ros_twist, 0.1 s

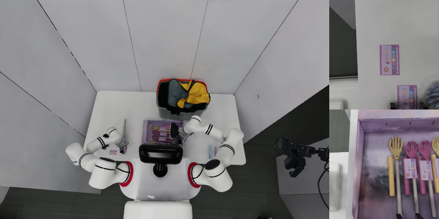R 274 -100 102, 0 24 -97, 100 -2 -1, 25. L 224 281 15, -1 1 -100, 100 -5 -1, 42. Camera -104 -16 1292, 46 1 -89, 2 -100 0

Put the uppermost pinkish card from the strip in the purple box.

right_twist: {linear: {x: 0.007, y: 0.003, z: 0.023}, angular: {x: 0.02, y: -0.03, z: 0.00}}
right_gripper: {position: 0.025}
left_twist: {linear: {x: -0.002, y: 0.002, z: -0.004}, angular: {x: 0.00, y: 0.00, z: 0.00}}
left_gripper: {position: 0.043}
